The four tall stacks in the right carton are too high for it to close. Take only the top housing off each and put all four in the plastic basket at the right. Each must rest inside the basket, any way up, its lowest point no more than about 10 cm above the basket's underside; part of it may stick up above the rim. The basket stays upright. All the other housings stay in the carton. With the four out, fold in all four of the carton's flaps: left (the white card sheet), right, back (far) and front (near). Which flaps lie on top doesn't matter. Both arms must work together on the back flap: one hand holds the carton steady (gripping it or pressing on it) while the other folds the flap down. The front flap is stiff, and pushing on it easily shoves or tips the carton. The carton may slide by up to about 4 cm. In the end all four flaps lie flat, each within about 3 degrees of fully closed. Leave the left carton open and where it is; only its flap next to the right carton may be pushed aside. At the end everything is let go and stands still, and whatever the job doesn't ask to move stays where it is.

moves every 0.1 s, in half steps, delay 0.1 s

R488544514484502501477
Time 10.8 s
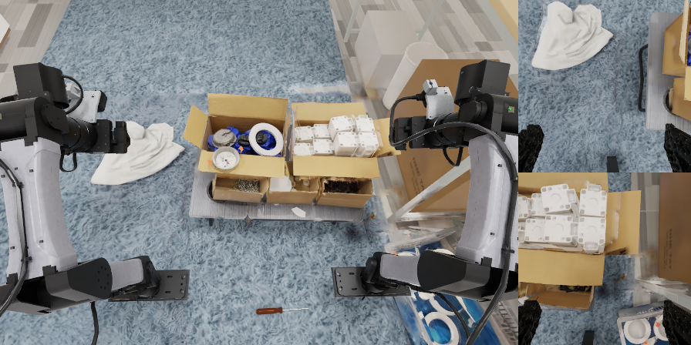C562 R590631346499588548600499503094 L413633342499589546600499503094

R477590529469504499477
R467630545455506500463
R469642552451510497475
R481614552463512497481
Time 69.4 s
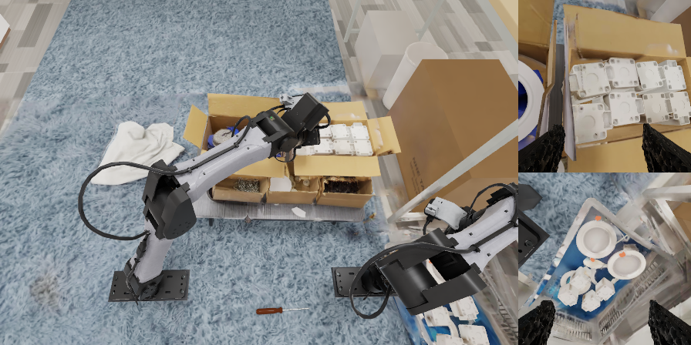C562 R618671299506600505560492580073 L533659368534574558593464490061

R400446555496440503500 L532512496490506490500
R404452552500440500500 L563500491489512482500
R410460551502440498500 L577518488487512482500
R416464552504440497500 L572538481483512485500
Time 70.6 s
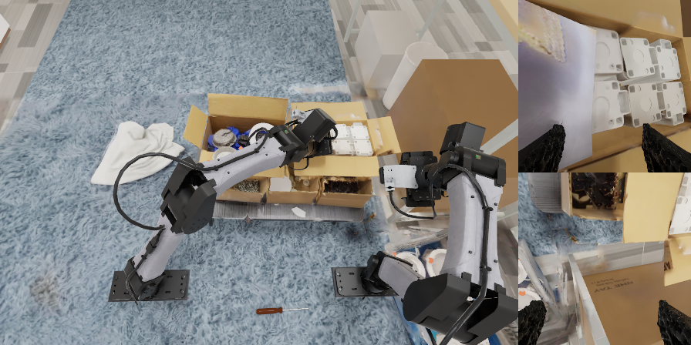C562 R599663333501592540499460592088 L547673368547572551587451489061

R529504639573498501500 L470596457471506519500
R523510640555496498500 L468596459471506519500
R517520639538498499500 L468596459471506519500
R507542629528498499500 L470596459471506521500
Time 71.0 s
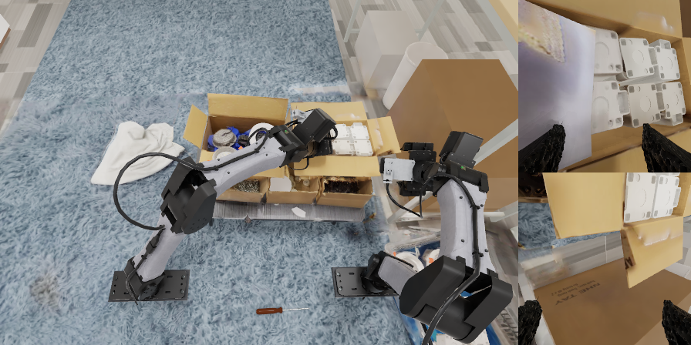C562 R604670352500578562500438578093 L547673368547572551587451490061

R502526587522500500500 L470596457471506521500
R504500554522502498500 L468596459471506521500
R506478533520504498500 L468596459471506521500
R504482522516504499500 L468596459471506521500
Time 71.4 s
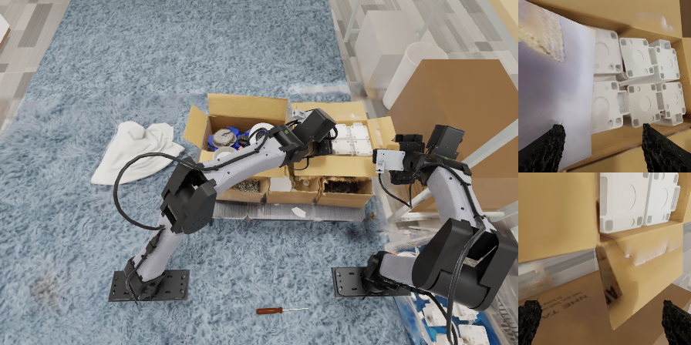C562 R604676361499575566499434575093 L547673368547572551586451490061

R501488514512502500500 L468596459471506521500
R500490512510502500500 L468596459471506521500
R498492511508502501500 L468596459471506521500
R497492509508502501500 L470594459471506519500
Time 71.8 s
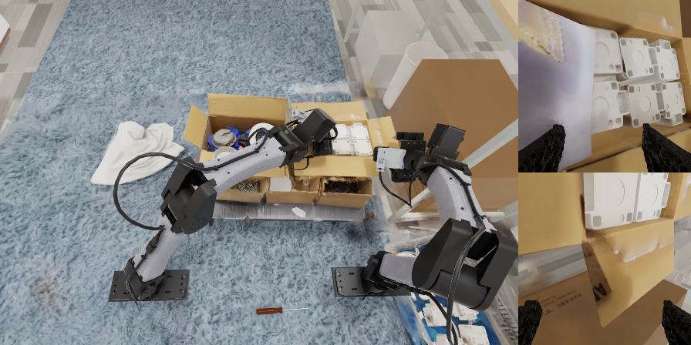C562 R604675362499574567499433574093 L547673368547572551586451490061

R497492509508502501500 L470592459471506519500
R497492509508502501500 L470592459471506519500
R497492509508502501500 L472592458471506519500
R497492509508502501500 L472592458471506519500
R497492509508502501500 L472592458471506519500
R499492506506500501500 L472592458471508519500
R501490504 L472592458471506519500
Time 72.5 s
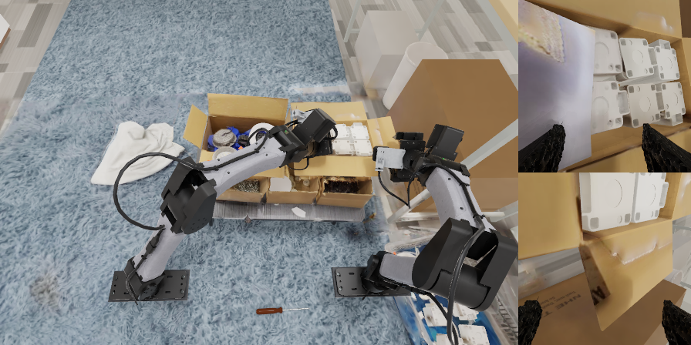C562 R604675363499573569500431573093 L547673368547572551586451490061

R500492502 L474592458471508519500
R500492502 L472592458471506519500
R500492502 L472592458471506519500
R500492502 L472592458471506519500
R500492502 L472592458471506519500
R500492502 L472592458471508519500
R500492502 L472592458471506519500
R498492502 L472592458471506519500
R498494502 L472592458471506519500
R498494500 L472592458471508519500
